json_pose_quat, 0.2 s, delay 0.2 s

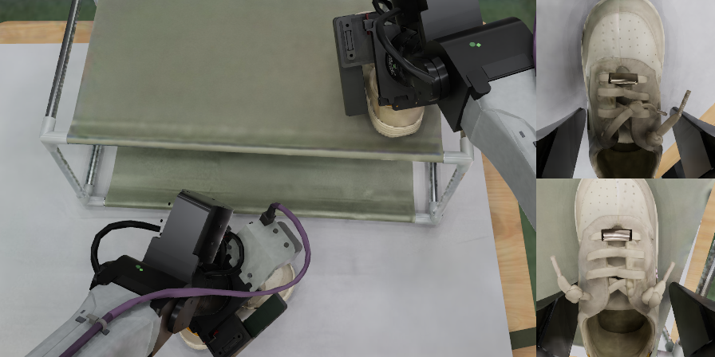R 430 -96 209, 61 10 -78, 18 -98 2, 87. L 223 103 28, 27 -38 -88, -81 -59 1, 86. Camera 2 28 864, 43 2 -90, 1 -100 -2
{"right": {"position": [0.430, -0.096, 0.209], "rotation": [0.021, -0.940, -0.090, -0.328], "gripper": 0.087}, "left": {"position": [0.223, 0.103, 0.028], "rotation": [0.112, 0.865, -0.441, 0.213], "gripper": 0.086}}

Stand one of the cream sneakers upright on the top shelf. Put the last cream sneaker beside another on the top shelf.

{"right": {"position": [0.434, -0.088, 0.211], "rotation": [0.038, -0.934, -0.107, -0.337], "gripper": 0.045}, "left": {"position": [0.232, 0.098, 0.026], "rotation": [0.109, 0.864, -0.437, 0.224], "gripper": 0.045}}
